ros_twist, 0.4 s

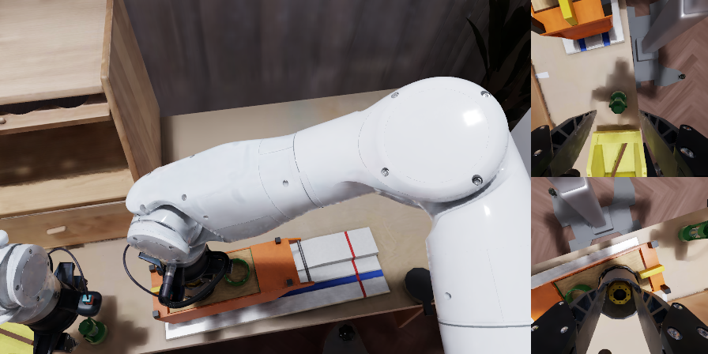R 342 82 135, 1 1 -100, 29 96 1, 40. L 294 291 102, 1 -1 -100, -99 13 -1, 62. Camera 88 -12 817, 54 -8 -84, -14 -99 0

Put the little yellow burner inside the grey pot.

right_twist: {linear: {x: -0.001, y: -0.001, z: -0.019}, angular: {x: 0.00, y: 0.00, z: 0.00}}
right_gripper: {position: 0.051}
left_twist: {linear: {x: 0.000, y: 0.000, z: 0.000}, angular: {x: 0.00, y: 0.00, z: 0.00}}
left_gripper: {position: 0.062}
